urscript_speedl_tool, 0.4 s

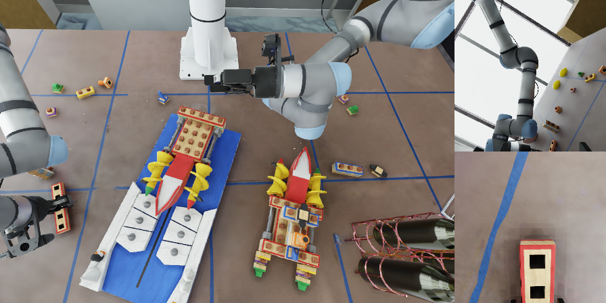R -490 686 114, -11 96 24, -91 0 -41, 49. L -29 394 362, -99 12 2, 11 86 50, 85. Camera 705, 4 91 42, 100 -5 0

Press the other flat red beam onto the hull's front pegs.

speedl(in_tool([-0.001, 0.000, -0.002, 0.00, 0.00, 0.00]), a=5) # right
rq_move(230) # right
speedl(in_tool([0.000, 0.001, 0.091, 0.00, 0.00, 0.00]), a=5) # left
rq_move(6) # left
